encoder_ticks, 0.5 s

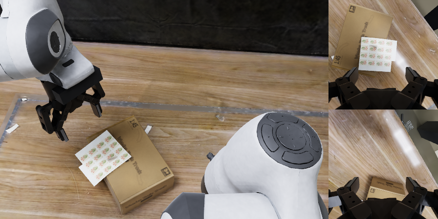R joints 6 -15 21 -155 21 152 91, 403 -51 186, 17 17 -97, -79 61 -3, 85. L joints -5 15 6 -112 -12 117 90, 559 223 187, -17 -16 -97, -79 62 4, 85. Camera 152 7 794, 61 5 -79, 8 -100 0
2112,1875,2287,286,2289,3780,3085,85,1993,2217,2112,768,1915,3375,3070,85

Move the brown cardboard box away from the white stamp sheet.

2097,2000,2363,323,2231,3917,3288,85,2020,2392,2089,982,1902,3295,3165,85
